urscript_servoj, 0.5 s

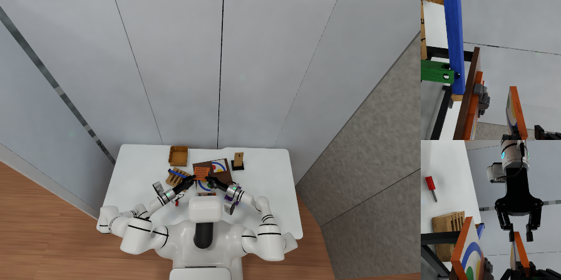R joints 5 111 -112 -77 -58 -45 -15, 364 15 202, 47 87 -13, 15 6 99, 11. L joints -14 -88 159 70 -42 54 -104, 364 87 205, 66 -75 -4, 14 7 99, 27. Camera -158 -34 1384, 55 3 -83, 4 -100 -1
servoj([0.0877, 1.9295, -1.9526, -1.3417, -1.0165, -0.7848, -0.2586]) # right
rq_move(210) # right
servoj([-0.2406, -1.5344, 2.7761, 1.2255, -0.7284, 0.9417, -1.8148]) # left
rq_move(144) # left

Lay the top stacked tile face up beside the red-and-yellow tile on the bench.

servoj([0.0243, 1.8241, -2.0649, -1.3591, -0.6878, -0.7425, 0.2816]) # right
rq_move(255) # right
servoj([-0.1473, -1.4637, 2.7815, 1.2386, -0.6552, 1.0169, -1.8468]) # left
rq_move(142) # left
